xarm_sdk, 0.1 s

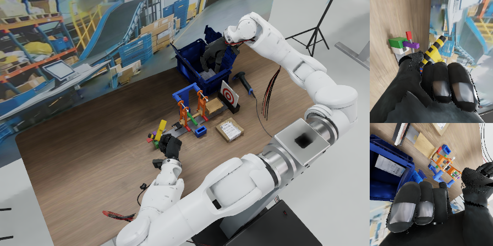R 488 -128 319, -52 53 -67, -85 -22 48, 39, tips -21 -115 193, -16 -172 193, -19 -128 102, 4 -122 105, 16 -120 95. L 386 217 173, 77 10 -62, 46 -77 44, 15, tips -13 120 192, -16 151 194, -21 118 118, -1 114 120, 10 115 110. Camera -109 453 1187, 43 -31 -85, -58 -81 0
right.set_servo_cartesian([487.5, -127.9, 318.8, 144.2, 34.3, -97.3])
right.set_gripper_position(357)
right.move_thumb(-20.9, -115.4, 192.7)
right.move_index(-16.1, -172.5, 193.2)
right.move_middle(-18.9, -127.6, 102.1)
right.move_ring(4.1, -121.5, 104.9)
right.move_little(16.3, -120.1, 94.8)
left.set_servo_cartesian([386.4, 216.9, 173.2, 144.6, -40.0, 55.5])
left.set_gripper_position(136)
left.move_thumb(-12.8, 119.9, 191.7)
left.move_index(-16.0, 151.1, 193.6)
left.move_middle(-20.7, 118.3, 118.5)
left.move_ring(-1.5, 113.7, 120.0)
left.move_little(9.8, 114.9, 110.2)

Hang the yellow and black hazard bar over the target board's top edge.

right.set_servo_cartesian([482.6, -65.9, 337.4, 141.4, 26.5, -97.7])
right.set_gripper_position(340)
left.set_servo_cartesian([386.3, 153.4, 197.0, 135.6, -42.6, 61.4])
left.set_gripper_position(0)
left.move_thumb(-13.5, 119.1, 192.0)
left.move_index(-16.1, 151.2, 193.6)
left.move_ring(-1.4, 113.7, 120.1)
left.move_little(9.8, 114.9, 110.3)
